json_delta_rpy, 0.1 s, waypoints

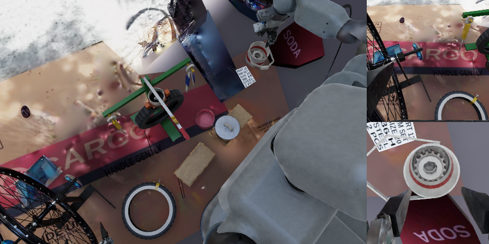R 330 -596 181, 0 0 -100, 82 -57 0, 63. L 300 451 519, 75 -31 -58, -38 -92 -1, 101. Camera 152 191 1365, 17 -19 -97, -75 -66 0

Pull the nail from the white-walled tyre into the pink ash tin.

{"right": {"position": {"x": 1.8, "y": 24.3, "z": -6.6}, "rotation": {"roll": 0.2, "pitch": 0.0, "yaw": -0.3}, "grip": 0.61}}
